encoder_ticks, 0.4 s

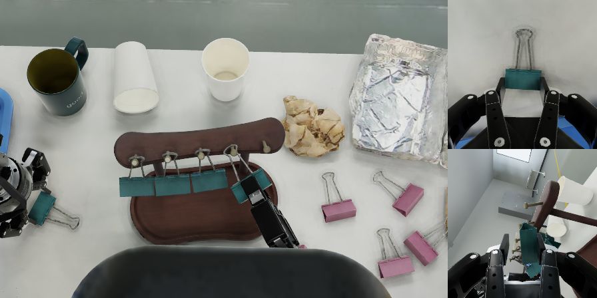R joints 4 -5 31 67 106 28 -36, 346 -46 200, 88 48 1, 13 -22 -97, 39. L joints -60 15 35 -37 -29 -10 32, 367 294 20, 6 -11 -99, -93 36 -10, 50. Camera 48 -13 1149, 35 1 -94, 2 -100 0
2088,1993,2404,2809,3250,2362,1638,39,1362,2222,2447,1629,1721,1936,2411,50

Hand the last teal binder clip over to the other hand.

2093,1981,2391,2838,3247,2359,1734,40,1312,2282,2441,1523,1705,1975,2416,9
